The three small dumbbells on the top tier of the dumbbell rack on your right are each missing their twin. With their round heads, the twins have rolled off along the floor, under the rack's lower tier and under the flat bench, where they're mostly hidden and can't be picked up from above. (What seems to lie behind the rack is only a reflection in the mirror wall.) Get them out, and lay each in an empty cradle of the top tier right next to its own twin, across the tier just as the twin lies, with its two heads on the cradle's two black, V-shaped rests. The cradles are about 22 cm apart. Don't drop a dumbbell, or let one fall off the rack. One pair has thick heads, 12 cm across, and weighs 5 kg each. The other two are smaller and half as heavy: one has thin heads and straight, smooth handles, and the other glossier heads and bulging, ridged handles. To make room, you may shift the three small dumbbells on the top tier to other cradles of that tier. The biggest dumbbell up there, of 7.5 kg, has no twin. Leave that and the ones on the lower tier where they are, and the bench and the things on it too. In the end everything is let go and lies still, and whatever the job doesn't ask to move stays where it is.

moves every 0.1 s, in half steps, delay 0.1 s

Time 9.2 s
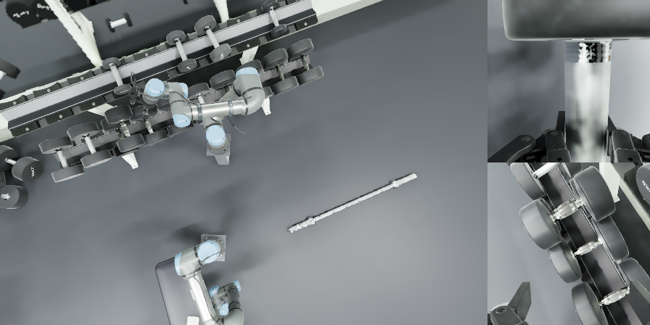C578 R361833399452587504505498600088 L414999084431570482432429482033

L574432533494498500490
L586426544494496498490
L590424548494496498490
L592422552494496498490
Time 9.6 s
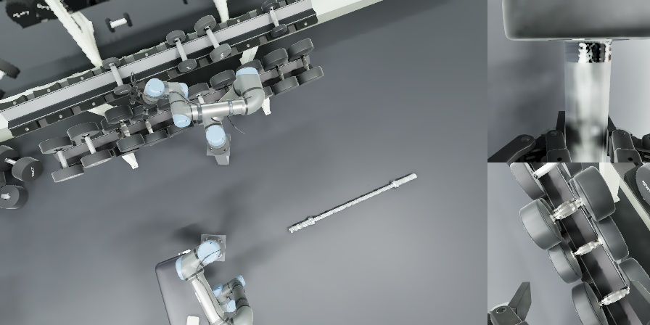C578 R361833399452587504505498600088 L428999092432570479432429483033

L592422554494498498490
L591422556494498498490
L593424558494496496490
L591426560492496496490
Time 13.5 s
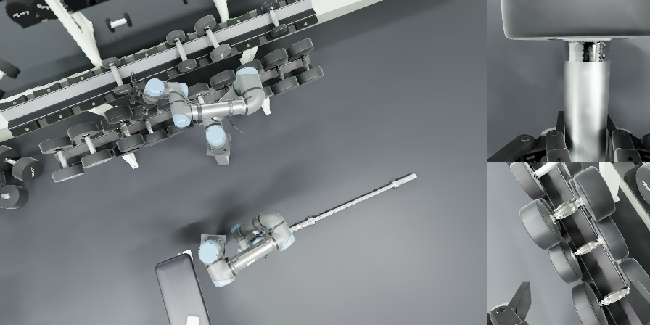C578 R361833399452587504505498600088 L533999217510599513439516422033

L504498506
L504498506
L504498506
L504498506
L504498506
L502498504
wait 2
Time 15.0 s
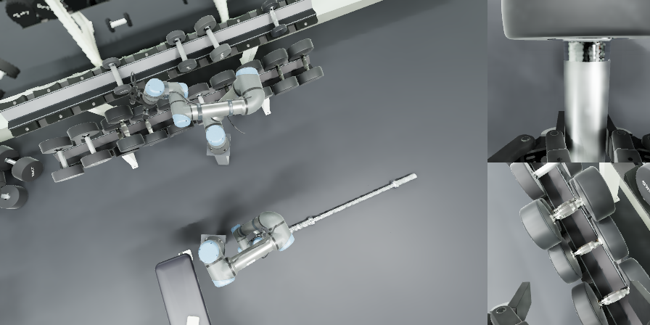C578 R361833399452587504505498600088 L534999218511599514440517422033

L496520498
L498516498
L500512500500500500529
L498508498500500500529
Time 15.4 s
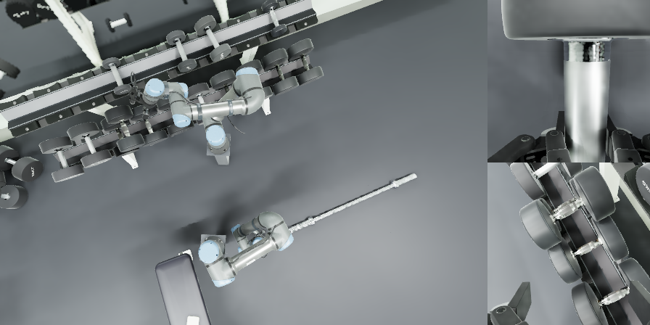C578 R361833399452587504505498600088 L534999218511599514440517422033

L496502498500500500529
L496504498500500500522
L496504496500500502508
L494504496
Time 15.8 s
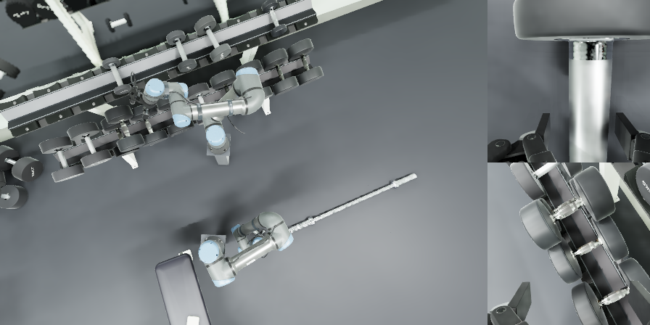C578 R361833399452587504505498600088 L534999218511598514440518422062

L494504496
L498502498
L498502498
L498502496
L496504496
L496504496
L496492494
L494480492
L493454484
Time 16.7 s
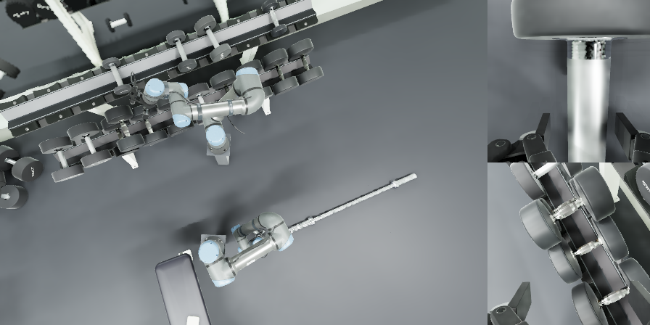C578 R361833399452587504505498600088 L533999218511598514440518422062

L493440478
L494418460
L496410446
L501402428
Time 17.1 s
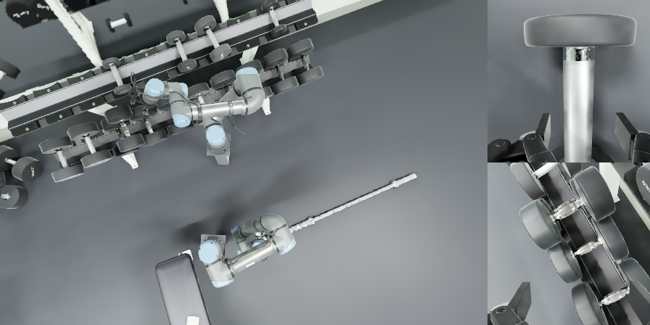C578 R361833399452587504505498600088 L533999212511598514440518422062

L502404420
L504408410
L506412406
L508416400
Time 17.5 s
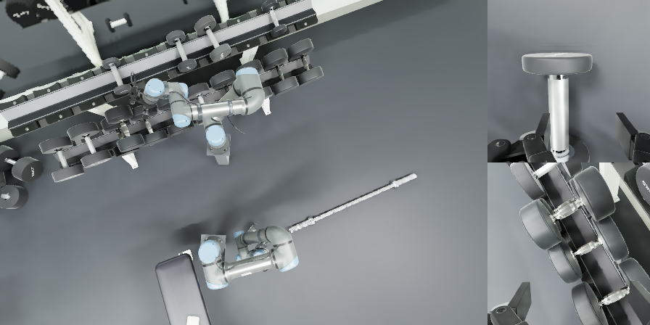C578 R361833399452587504505498600088 L534999196511598514440518422062

L510420399
L510422397
L510424397
L509424393
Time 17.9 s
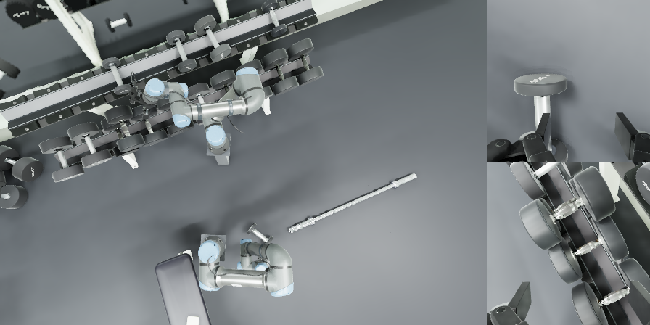C578 R361833399452587504505498600088 L537999178511598514440518422062

L511426393
L513428393
L513428395
L513428393
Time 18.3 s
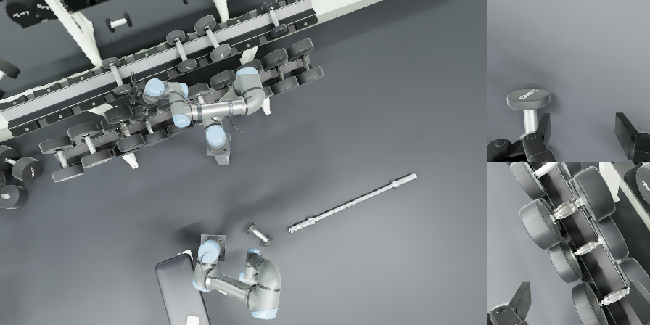C578 R361833399452587504505498600088 L539991159511598514440518422062

L513428393
L513430391
L513430393
L512438403
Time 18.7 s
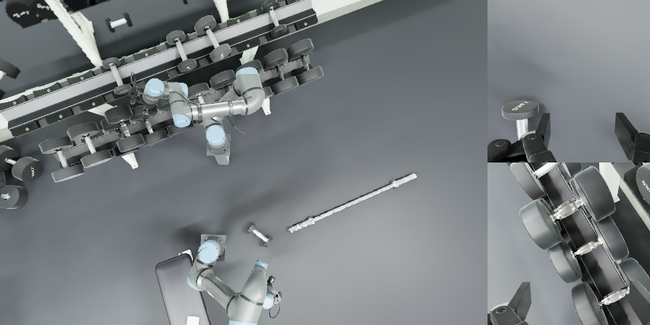C578 R361833399452587504505498600088 L542978139511598514440517422062

L510446417
L505460440
L504470454
L501486476
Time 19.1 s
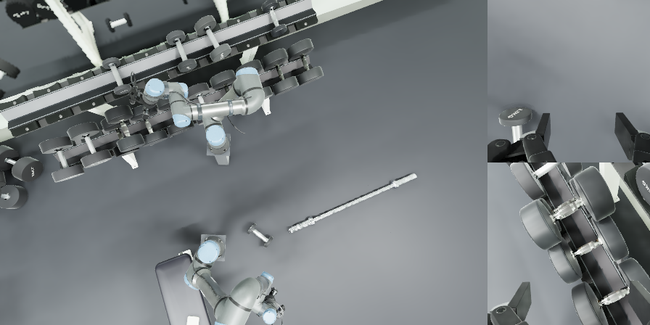C578 R361833399452587504505498600088 L544969127511598514440517422062

L499496488
hold
hold
hold
hold
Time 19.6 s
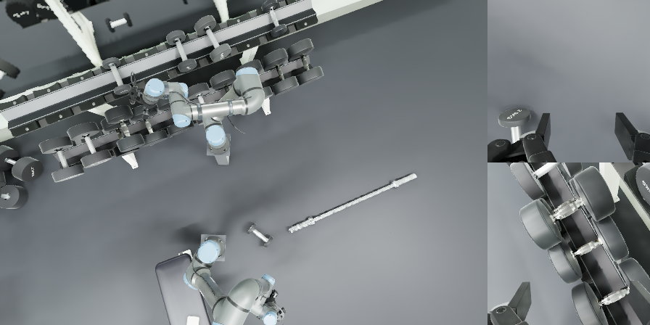C578 R361833399452587504505498600088 L544968125511598514440517422062

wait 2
R496504494500498498500
R485518475502492494500
R470540445505484488500
R456564414509476484500
R449588384513470477500
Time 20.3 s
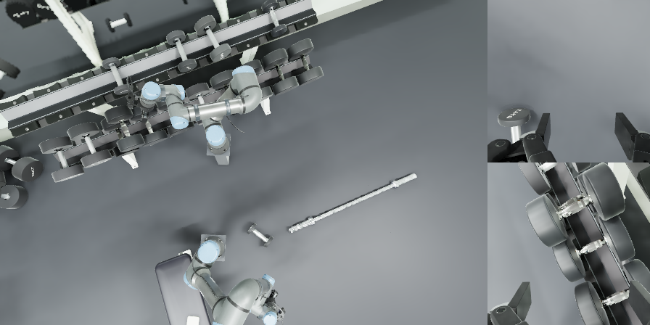C578 R356839391457590502496496600088 L544969125510598514440517422062

R452608356517462473500
R463624329521456469500
R482642311527450467500
R505656296531446467500
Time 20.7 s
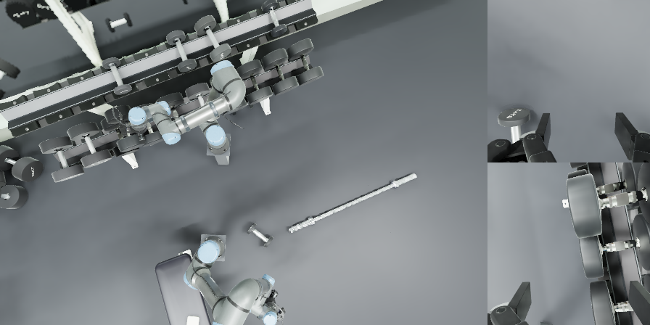C578 R349860361473596504468487594088 L544969125510598514440517422062

R535668290537442468500
R567674291541438470500
R597678302545434474500
R624680320547434476500
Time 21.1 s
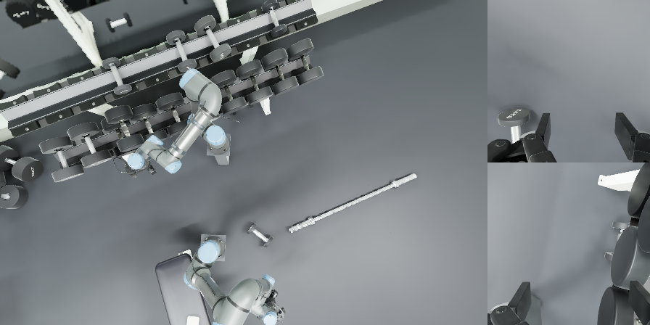C578 R359892323487597521432476570088 L544969125510598514440517422062

R645678345549434482500
R659672375551434486500
R666662407552434490500
R665650437550436494500
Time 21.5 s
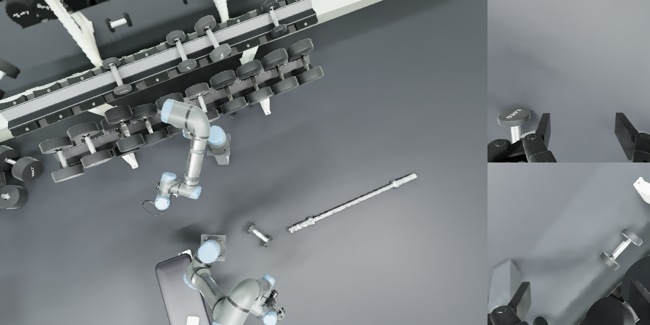C578 R387923298483587545409469526088 L544969125510598514440517422062

R655636465546440500500
R642622488544444504500
R622606505540448506500
R603588516536454506500
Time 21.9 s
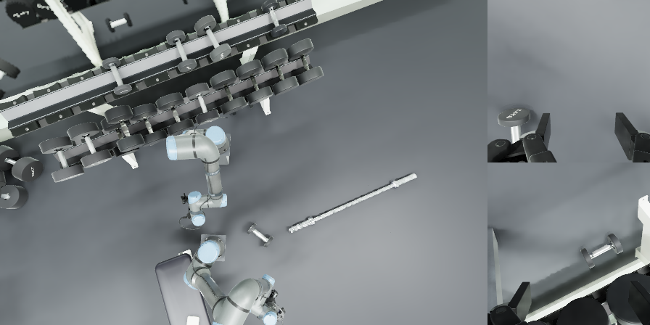C578 R414947294463572559408466482088 L544969125510598514440517422062

R581572520530460507500
R563556519524468507500
R543540518516476507500
R525524513510486504500
